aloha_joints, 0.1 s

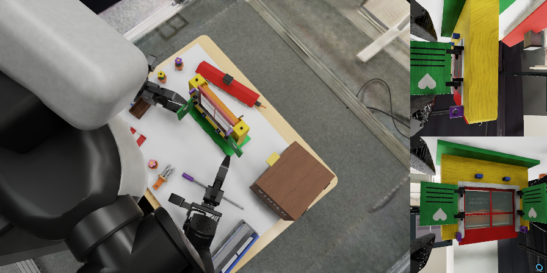R joints -1 -38 73 -74 47 19 -59, 296 -132 123, 86 50 -1, 2 -1 100, 92. L joints 2 27 -26 -58 77 34 -59, 296 85 122, 49 -87 -1, 1 -1 100, 83. Camera 117 -236 1142, 15 19 -97, 78 -62 0
[0.041, 0.471, -0.449, -1.019, 1.352, 0.595, -1.037, 0.90, -0.015, -0.670, 1.271, -1.284, 0.826, 0.338, -1.030, 1.00]

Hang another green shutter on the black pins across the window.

[0.041, 0.471, -0.449, -1.018, 1.351, 0.595, -1.037, 0.51, -0.015, -0.670, 1.271, -1.284, 0.826, 0.338, -1.030, 1.00]
